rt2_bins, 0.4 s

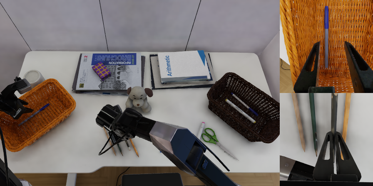R 268 65 44, 19 9 -98, 41 -91 -1, 6. L 369 440 108, 31 -27 -91, -73 -68 -4, 39. Camera -1 19 873, 49 -2 -87, -2 -100 2

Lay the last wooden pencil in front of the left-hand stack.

0 128 128 110 127 129 128 255 128 128 128 128 128 128 150
